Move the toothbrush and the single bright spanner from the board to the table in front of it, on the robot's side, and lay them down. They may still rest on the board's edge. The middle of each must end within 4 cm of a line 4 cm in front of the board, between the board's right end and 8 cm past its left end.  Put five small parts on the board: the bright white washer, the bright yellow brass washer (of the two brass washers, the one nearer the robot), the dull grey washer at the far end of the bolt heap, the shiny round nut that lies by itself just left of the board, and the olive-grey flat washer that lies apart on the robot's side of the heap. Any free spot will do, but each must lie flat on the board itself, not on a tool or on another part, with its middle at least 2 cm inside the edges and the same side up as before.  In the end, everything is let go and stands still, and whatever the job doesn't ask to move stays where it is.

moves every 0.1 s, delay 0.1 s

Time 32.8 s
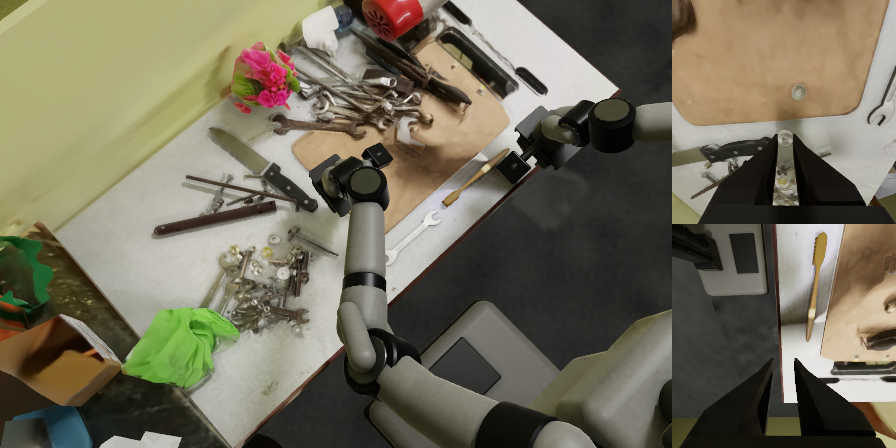C575 R592783356500600500435500576024e663689327 L503802342499600501559501419018e516722259

L550499527
L541505520
L530511512
L513516503
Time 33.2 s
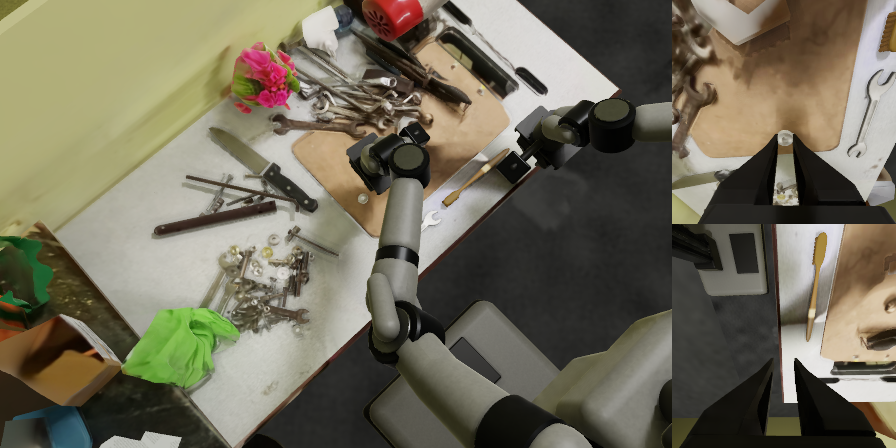C575 R592783356500600500435500576024e663689327 L520802352500600501557501418018e524723267

L504517500
L501514499
L501510500
L501505501
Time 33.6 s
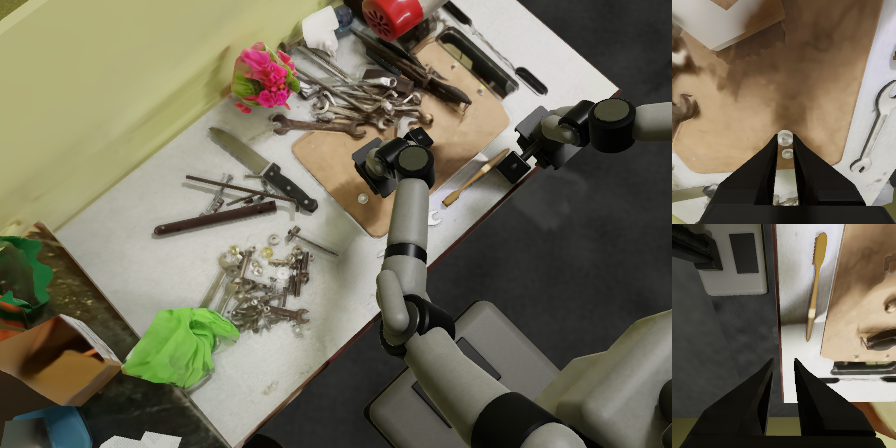C575 R592783356500600500435500576024e663689327 L522808352499600500558500418018e528725269

L501504500
L500502500
L500502500
hold
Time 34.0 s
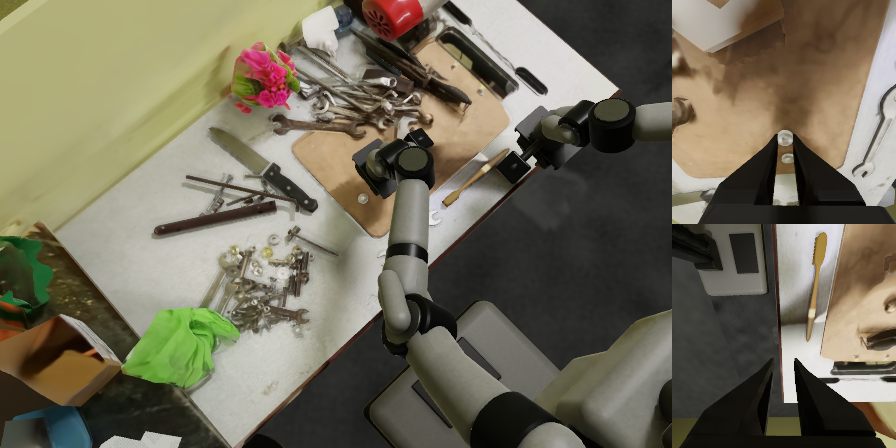C575 R592783356500600500435500576024e663689327 L522809352499600500558500418018e529726270

hold
hold
hold
L500500500500500500518
L500499500500500500518
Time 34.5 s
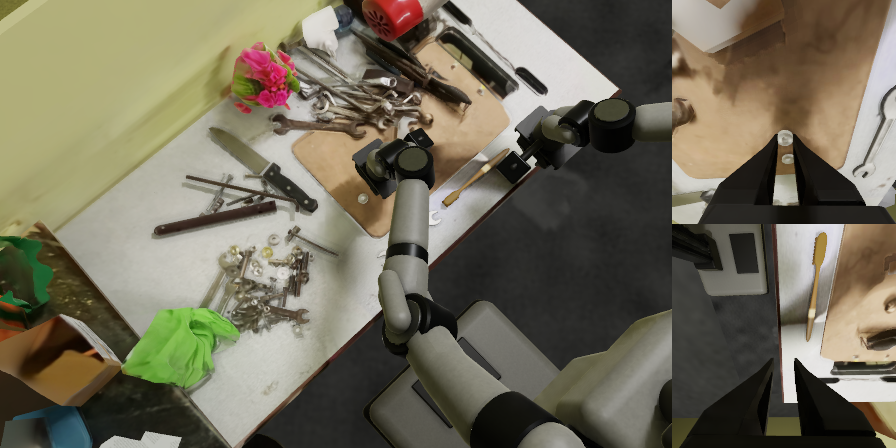C575 R592783356500600500435500576024e663689327 L522809352499600500558500418020e529726270

L500497500500500500512
L500495500
L499487499
L498481498
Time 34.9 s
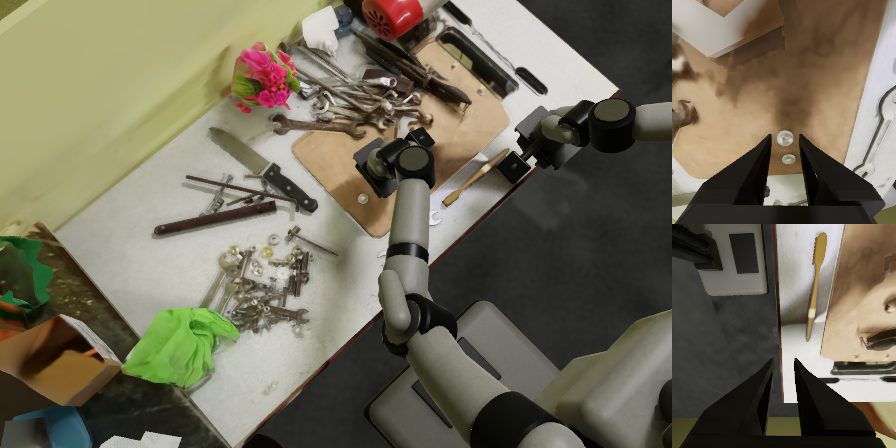C575 R592783356500600500435500576024e663689327 L523808353500600501557501418034e528726270

L486480492
L477484487
L456493474
L443499467
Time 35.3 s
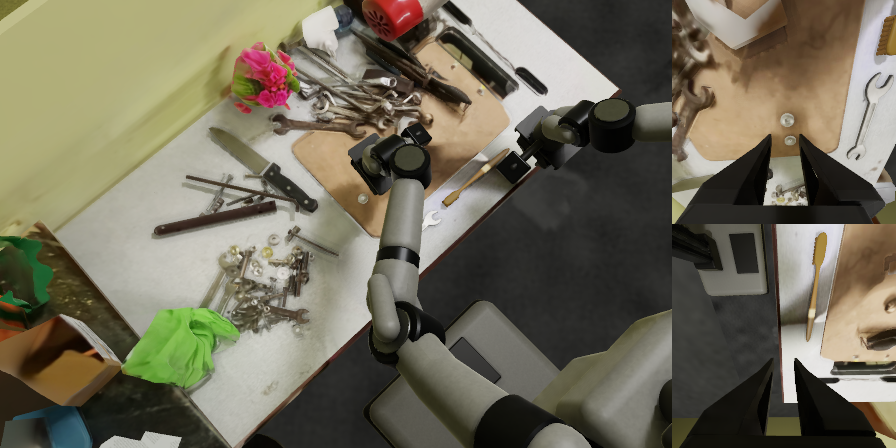C575 R592783356500600500435500576024e663689327 L518801351500600502557501418034e523723265

L434502462498498501500
L433499462
L436497464
L436497465
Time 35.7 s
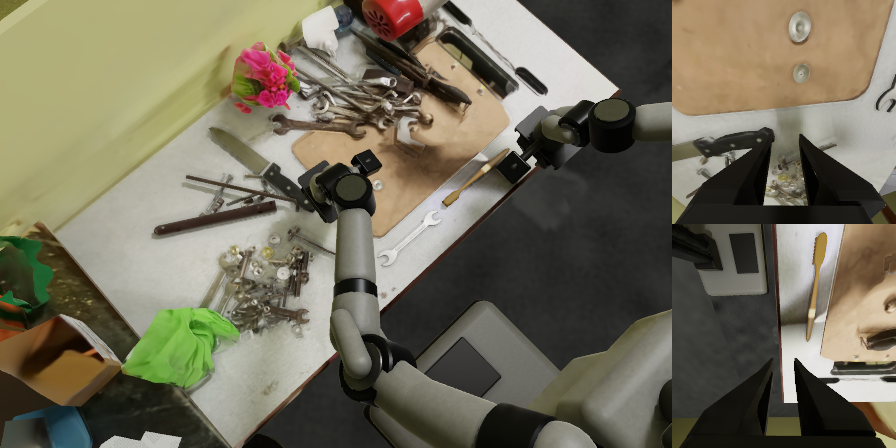C575 R592783356500600500435500576024e663689327 L494803337500600500558500418034e513721255

L442499469
L448501471
L468504482
L483507491
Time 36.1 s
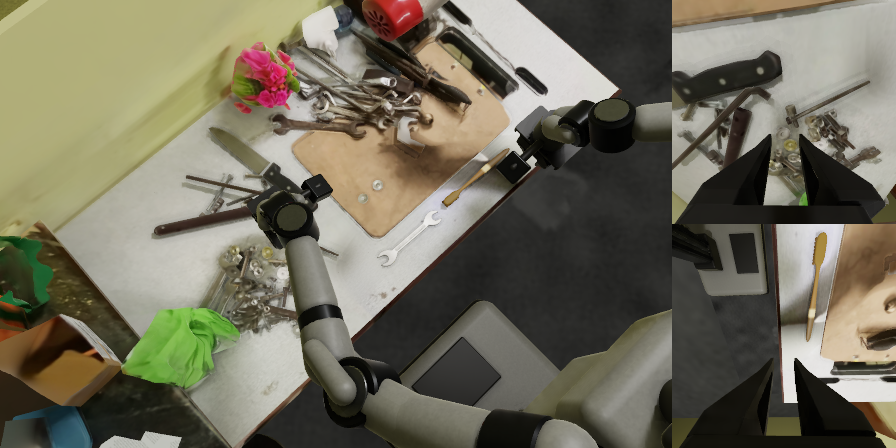C575 R592783356500600500435500576024e663689327 L473803326500600500558500419034e509719249

L496509498
L501509502
L503508501
L501504500
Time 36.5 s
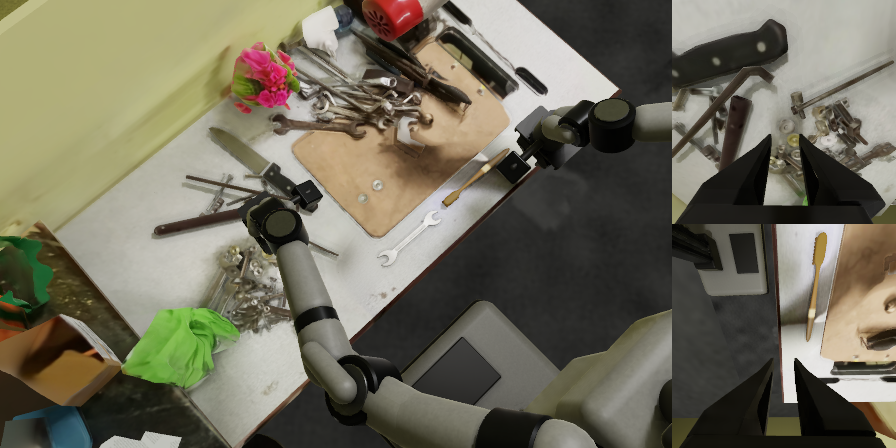C575 R592783356500600500435500576024e663689327 L470806325499600500558500419034e509720250

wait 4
L500500500
L501501500
L501504500
L501506499
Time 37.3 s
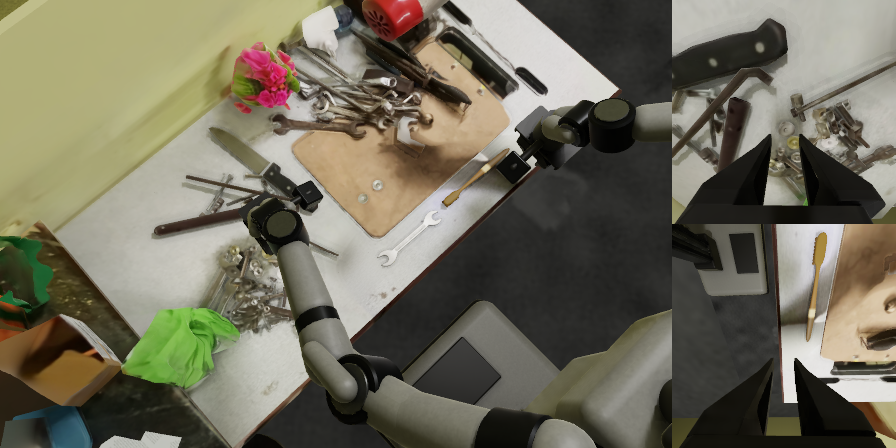C575 R592783356500600500435500576024e663689327 L470806325499600500558500419034e509721250

L502508499
L501508500
L501508500
L502507501
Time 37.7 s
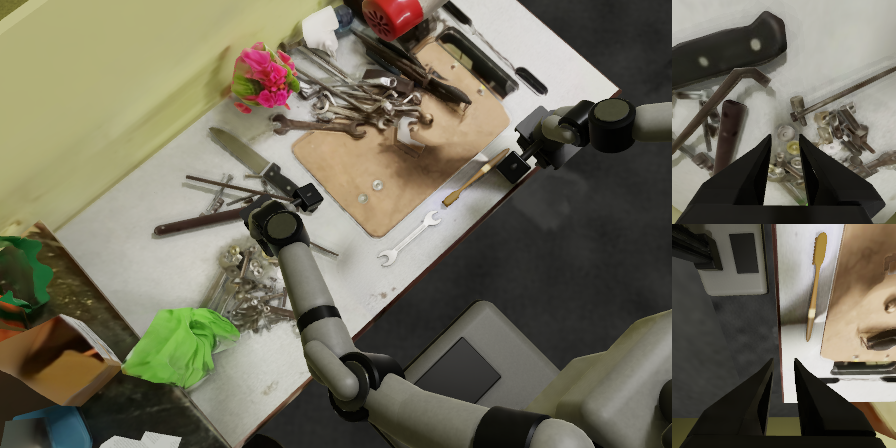C575 R592783356500600500435500576024e663689327 L470809325499600500558500419034e510722251

L502505500
L501503500
L500501500500500500495
L500501500500500500495
